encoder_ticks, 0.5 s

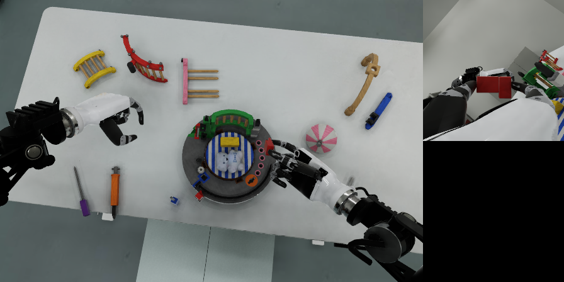R joints 32 -55 28 115 12 -10 -3, 370 -97 147, 42 84 34, 63 1 -78, 45, tips -26 127 204, -31 187 214, -39 127 163, -60 130 156, -82 134 150. L joints -43 54 -35 -95 71 -24 16, 403 196 89, -24 -62 -75, 97 -20 -15, 31, tips 28 113 189, 30 180 200, 37 127 148, 58 132 142, 80 136 135. Camera 184 -1 773, 29 4 -96, 9 -100 -1
2411,1427,2365,3351,2183,1934,2010,45,-26,127,204,-31,187,214,-39,127,163,-60,130,156,-82,134,150,1563,2660,1645,969,2855,1780,2234,31,28,113,189,30,180,200,37,127,148,58,132,142,80,136,135

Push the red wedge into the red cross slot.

2415,1499,2335,3404,2474,1863,2040,0,-26,127,204,-31,187,214,-39,127,163,-60,130,156,-82,134,150,1563,2660,1645,969,2855,1780,2234,35,28,114,189,30,179,200,37,127,148,58,132,142,80,136,135
